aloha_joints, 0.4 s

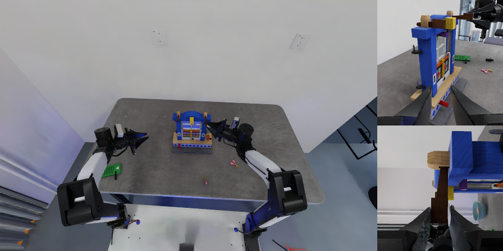R joints 13 90 54 40 -49 91, 403 -82 287, 48 88 0, 0 0 -100, 18. L joints 17 78 46 3 76 29, 343 230 244, 49 -86 -14, -87 -49 1, 21. Camera -105 -5 890, 64 3 -77, 5 -100 1
[0.293, 1.363, 0.808, 0.046, 1.320, 0.506, 0.24, 0.222, 1.576, 0.945, 0.692, -0.863, 1.587, 0.21]

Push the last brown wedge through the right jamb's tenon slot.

[0.293, 1.363, 0.808, 0.046, 1.320, 0.506, 0.25, 0.211, 1.637, 1.010, 0.689, -0.875, 1.589, 0.00]
